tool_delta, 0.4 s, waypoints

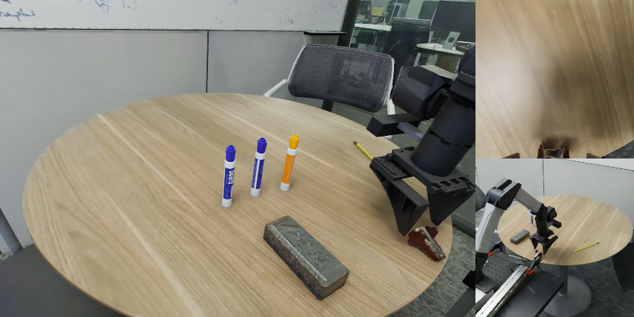R 324 295 336, -5 99 13, 93 0 37, 74. Camera 334, 4 51 86, 100 -8 0

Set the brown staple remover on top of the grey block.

R486500519500493500499
